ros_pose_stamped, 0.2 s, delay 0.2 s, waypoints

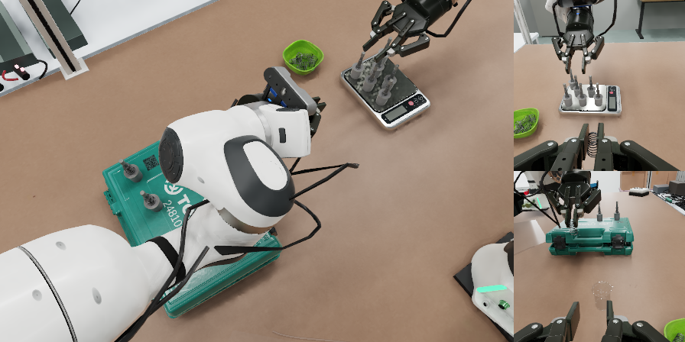R 509 -513 185, -3 90 -44, 100 4 0, 34. L 446 -310 217, 3 -88 -47, -100 -3 0, 14. Camera 152 15 810, 36 -24 -90, -53 -85 1
right_pose: {position: {x: 0.5093, y: -0.5131, z: 0.1849}, orientation: {x: -0.590, y: -0.611, z: -0.366, w: 0.380}}
right_gripper: {position: 0.0344}
left_pose: {position: {x: 0.4458, y: -0.3101, z: 0.2166}, orientation: {x: 0.616, y: -0.596, z: 0.371, w: 0.357}}
left_gripper: {position: 0.0139}

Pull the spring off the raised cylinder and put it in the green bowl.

right_pose: {position: {x: 0.4766, y: -0.4321, z: 0.1951}, orientation: {x: -0.593, y: -0.614, z: -0.358, w: 0.377}}
right_gripper: {position: 0.0348}
left_pose: {position: {x: 0.4497, y: -0.3254, z: 0.2176}, orientation: {x: 0.615, y: -0.595, z: 0.373, w: 0.358}}
left_gripper: {position: 0.0000}
